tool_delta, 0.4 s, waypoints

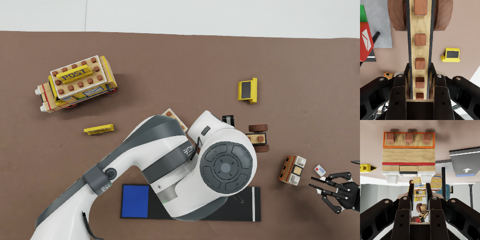R 453 765 -86, -79 52 33, -39 0 -92, 20. L 155 638 44, 25 95 17, -8 -15 99, 32. Camera 878, 2 99 15, 100 -2 0

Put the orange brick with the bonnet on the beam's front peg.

R557483515503497501501 L502515565509512520469
